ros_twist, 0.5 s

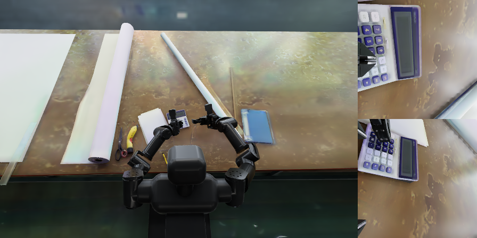R 603 -133 97, 52 55 -65, 45 -83 -35, 107. L 596 4 64, 67 -20 -71, 1 -96 29, 0. Camera -141 40 1358, 51 -2 -86, -1 -100 2

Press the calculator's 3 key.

right_twist: {linear: {x: -0.002, y: -0.003, z: 0.001}, angular: {x: 0.00, y: 0.00, z: 0.00}}
right_gripper: {position: 0.107}
left_twist: {linear: {x: 0.000, y: -0.007, z: 0.000}, angular: {x: 0.02, y: 0.01, z: 0.01}}
left_gripper: {position: 0.000}
